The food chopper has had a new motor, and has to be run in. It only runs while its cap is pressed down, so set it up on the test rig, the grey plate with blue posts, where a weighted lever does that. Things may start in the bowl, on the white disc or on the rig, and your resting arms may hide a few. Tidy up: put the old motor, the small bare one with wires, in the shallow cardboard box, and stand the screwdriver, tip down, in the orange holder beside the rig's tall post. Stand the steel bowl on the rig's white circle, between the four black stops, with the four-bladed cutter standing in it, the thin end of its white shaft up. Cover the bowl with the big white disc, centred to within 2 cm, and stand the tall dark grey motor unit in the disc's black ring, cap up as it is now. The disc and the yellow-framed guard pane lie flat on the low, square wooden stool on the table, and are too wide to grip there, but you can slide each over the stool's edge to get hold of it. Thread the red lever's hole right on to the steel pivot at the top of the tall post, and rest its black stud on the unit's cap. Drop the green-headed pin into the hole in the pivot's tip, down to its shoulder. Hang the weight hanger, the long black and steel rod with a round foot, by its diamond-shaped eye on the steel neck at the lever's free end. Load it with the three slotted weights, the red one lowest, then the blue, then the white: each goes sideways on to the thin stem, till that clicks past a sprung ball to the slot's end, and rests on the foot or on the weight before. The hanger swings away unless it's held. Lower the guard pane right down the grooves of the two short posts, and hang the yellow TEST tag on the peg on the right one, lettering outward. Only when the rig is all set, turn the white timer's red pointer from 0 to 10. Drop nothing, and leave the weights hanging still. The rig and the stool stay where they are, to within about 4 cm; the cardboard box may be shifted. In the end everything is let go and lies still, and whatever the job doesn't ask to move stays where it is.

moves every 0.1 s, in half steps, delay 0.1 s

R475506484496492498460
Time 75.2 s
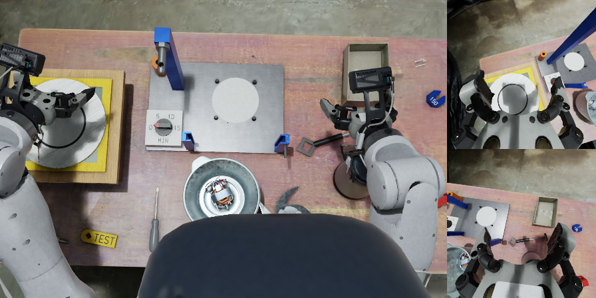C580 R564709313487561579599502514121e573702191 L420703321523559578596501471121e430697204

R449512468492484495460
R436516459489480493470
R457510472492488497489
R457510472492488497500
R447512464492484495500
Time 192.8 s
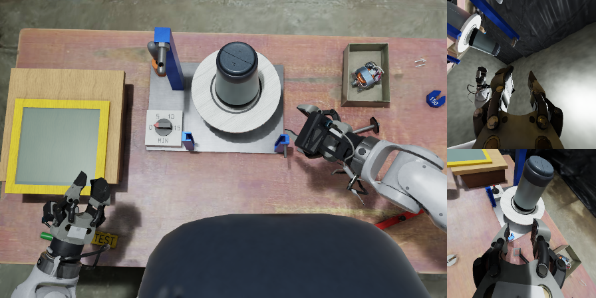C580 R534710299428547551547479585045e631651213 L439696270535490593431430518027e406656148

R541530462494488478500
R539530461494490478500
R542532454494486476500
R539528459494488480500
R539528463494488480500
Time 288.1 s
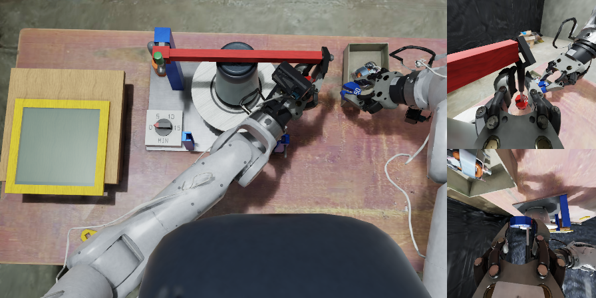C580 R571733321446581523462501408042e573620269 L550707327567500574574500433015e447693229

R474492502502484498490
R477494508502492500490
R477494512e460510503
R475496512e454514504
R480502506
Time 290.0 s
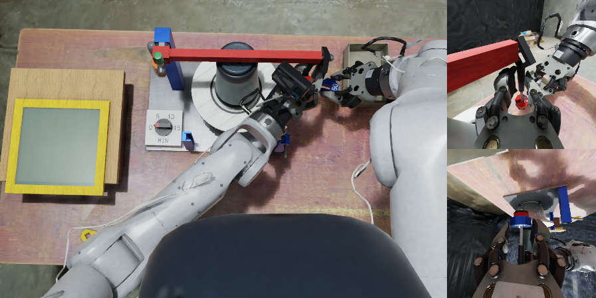C580 R559731323445582518471501404042e558623270 L550707327567500574574500433015e447693229

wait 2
R494500503
R490500503500500498490
R486500503498500496490
R484500501
R486498503498500498490
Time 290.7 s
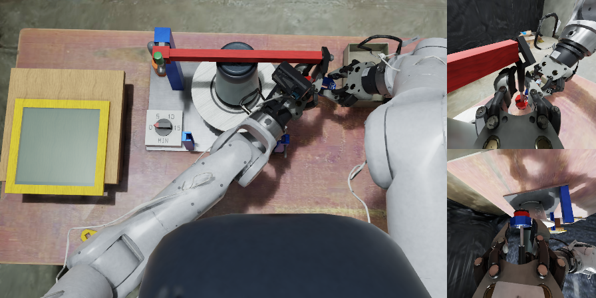C580 R557731324446582518471501404042e557623269 L550707327567500574574500433015e447693229

R486498503
R484498505
R482498506
R484498503
R484500503e506488499
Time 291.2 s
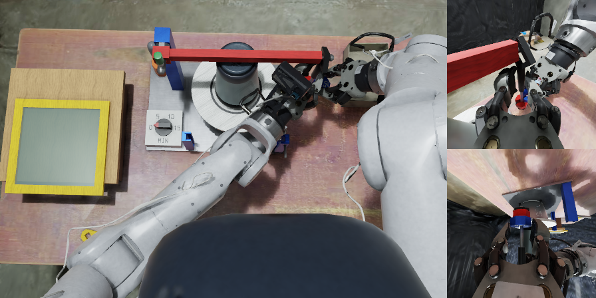C580 R554731324447583517470501404042e555622269 L550707327567500574574500433015e447693229

R484500503e510488499
R485496507
R487496507
R486498505
R482496506
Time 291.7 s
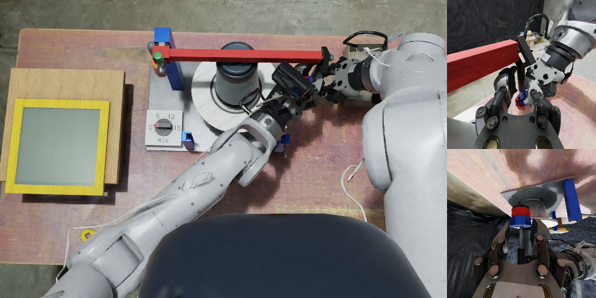C580 R551732325447583517470501405042e556621269 L550707327567500574574500433015e447693229

R481498508
R481502508e510494501
R486504505e514492501
R494498503
R496496502
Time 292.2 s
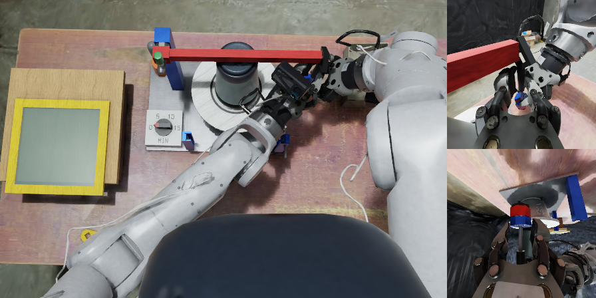C580 R548732326447583517470500404042e556621269 L550707327567500575575500433015e447693229

R496496502
R496498502
R496498502
R496498502
R496498502
R496498502
R496498502
R496498502
R496498502
R496498502502500500514
R496498502502500500514
R496498500500500500512
R502502496
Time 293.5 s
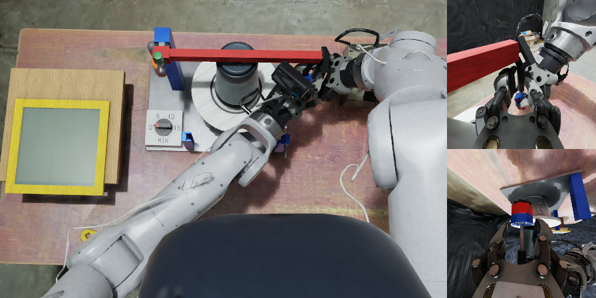C580 R547732327447583518471502404053e556621269 L550707327567500574574500433015e447693229

R504502496
R504502496
R504502496
R504502496
R504502496
R504502496
R504502496
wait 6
R527500492
R557500481
R561500485
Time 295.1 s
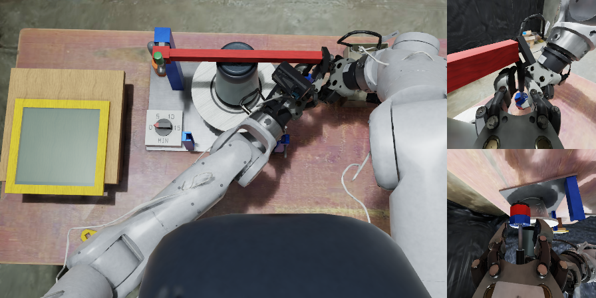C580 R550732325447583517472501404055e557620269 L550707327567500574574500433015e447693229

R537506465500502500509
R517510442500500502509
R511510445498502500505
R494508450
R477508444e467488495
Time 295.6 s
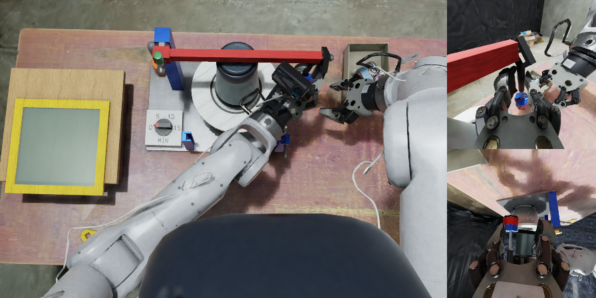C580 R558734314448584517471501404063e559618269 L550707327567500574574500433015e447693229

R466512433e465490495
R480508458
R478506460
R473508448502504502500
R466514431
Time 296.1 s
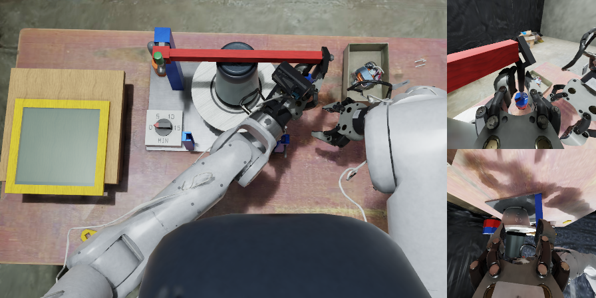C580 R553736301448584518470502405063e554615268 L550707327567500574574500433015e447693229

R478508456
R478508460498504502500e514488499
R473510448502506502500e518486498
R468510432500508504500
R480506458498506502500
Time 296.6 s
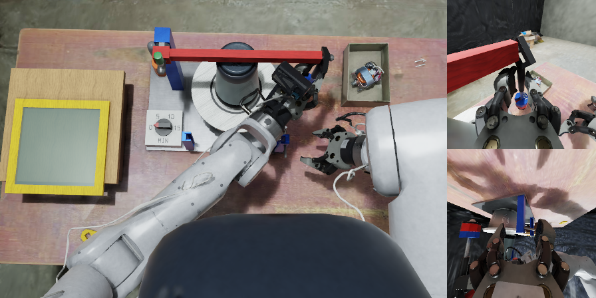C580 R547739287448583520467502406063e553613267 L550707327567500574574500433015e447693229

R478508458498504502500
R473510448500506502500e520498502
R466514429498508502500e526502504
R478506458498506504500
R480508456498506504500
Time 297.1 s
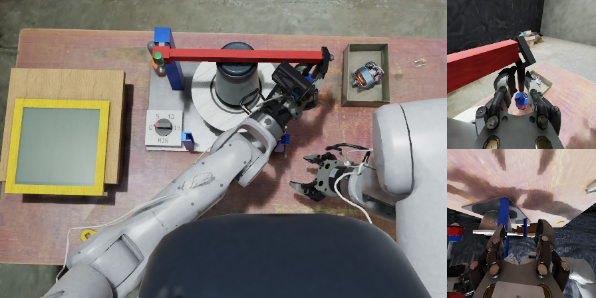C580 R541742275449583522462502407063e555613267 L550707327567500574574500433015e447693229

R475512446500506502500
R467514424496508502500
R478508454e525514506
R478510452496504502500e531518505
R475510448500508502500
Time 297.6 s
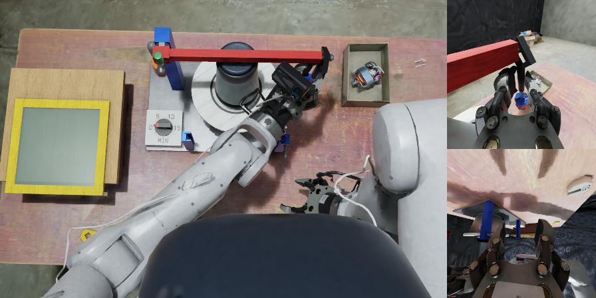C580 R536744263449583525458502409063e557617268 L550707327567500574574500433015e447693229

R468514426498510502500
R478510452498506502500
R478510450496506504500
R475512446500508502500
R472512430496508502500
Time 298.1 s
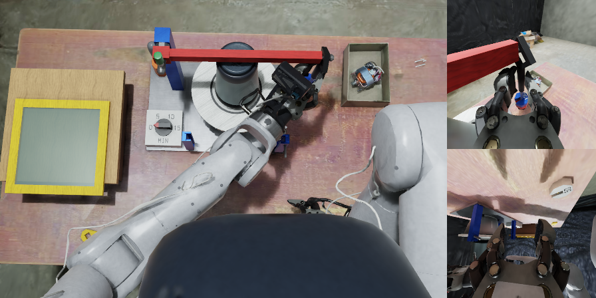C580 R531747250451582529453503412063e560625270 L550707327567500574574500433015e447693229

R480508452496506502500
R483508461496506502500
R483508465500506502500
R485506463498506502500
R487506469
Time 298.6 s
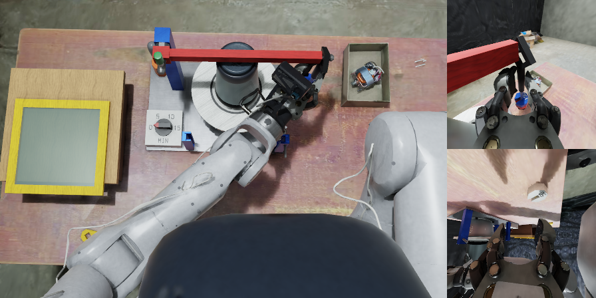C580 R527749239451582530449501414063e562636270 L550707327567500574574500433015e447693229

R490504477
R490504483500504502500
R493502485
R493502485e482516498
R493502487500504500500e476514498
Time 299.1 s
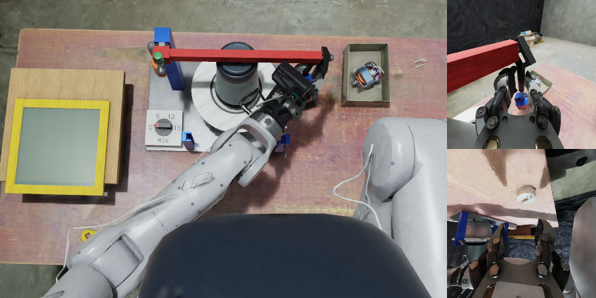C580 R525750235451581532446501416063e563642269 L550707327567500574574500433015e447693229

R492504483
R495502486
R496502494
hold
hold
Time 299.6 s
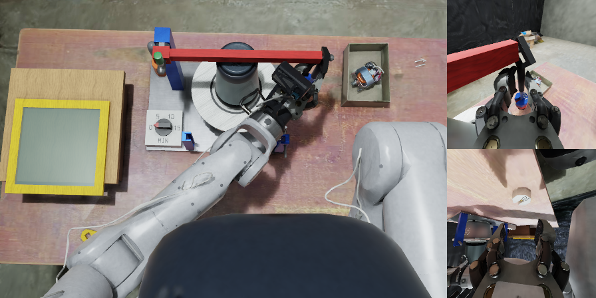C580 R524750232452582532445500416063e561644269 L550707327567500574574500433015e447693229

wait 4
R500524502
R500542502
R502546498
R502528496e481518494
R502522496e482512496
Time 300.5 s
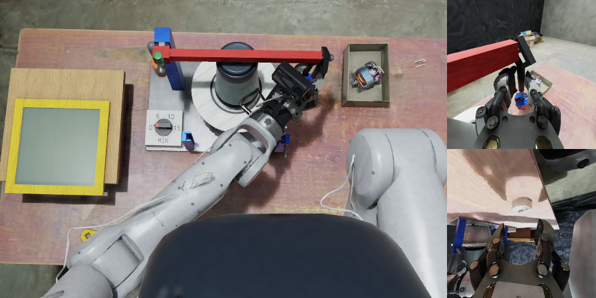C580 R523757233452581532445501417063e560649268 L550707327567500574574500433015e447693229

R500522498
R502522500
R504518498
R502514498
R502514498
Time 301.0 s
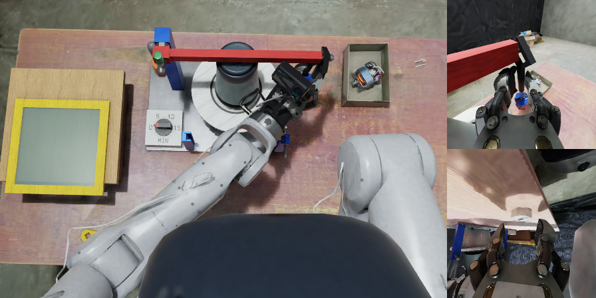C580 R523762233452581532445501416063e557653266 L550707327567500574574500433015e447693229

R502514498
R504516498
R502514498
R502508498498498500460
R502504498498498500460
